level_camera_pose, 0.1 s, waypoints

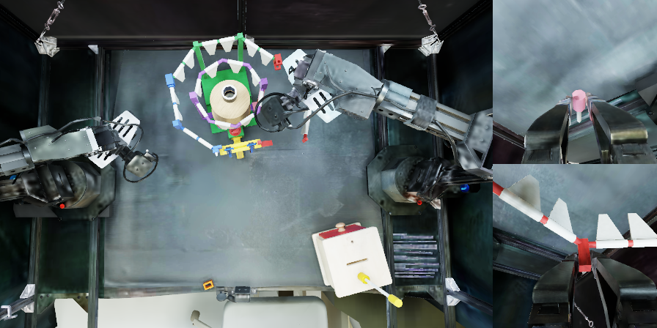R 169 629 220, 21 97 15, -56 0 83, 12. L -309 780 149, 0 98 21, -65 16 -74, 13. Camera 857, 2 100 9, 100 -2 0
R542657305521597515444500583012 L423695287500598521435516426013

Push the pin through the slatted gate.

R542657305522597515444500583000 L428690291507596527441526423000
